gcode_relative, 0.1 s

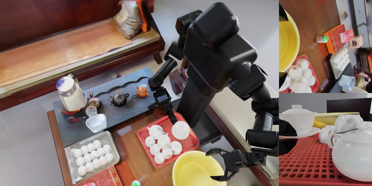R 204 109 61, -5 95 -31, 2 -31 -95, 4. L 262 434 273, 76 -32 -57, -39 -92 -1, 94. Camera 636 484 1223, -22 -50 -83, -91 41 0

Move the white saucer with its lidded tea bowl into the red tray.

T1 G91 G1 X-0.9 Y2.3 Z-0.8 A-0.7 B-0.1 C0.3 S0.0
